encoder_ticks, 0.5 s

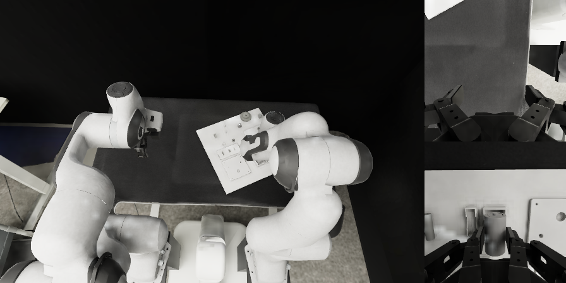R joints -6 8 7 -153 -2 160 113, 420 -239 68, 1 0 -100, -42 91 0, 30. L joints 0 -41 -1 -154 -1 113 45, 329 243 318, 1 0 -100, -100 0 -1, 85. Camera -122 -15 1177, 48 1 -88, 3 -100 1
1979,2134,2128,310,2020,3874,3338,30,2044,1576,2040,294,2040,3338,2555,85

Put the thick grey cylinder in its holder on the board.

1979,2148,2127,314,2014,3885,3337,0,2044,1576,2040,294,2040,3338,2555,85
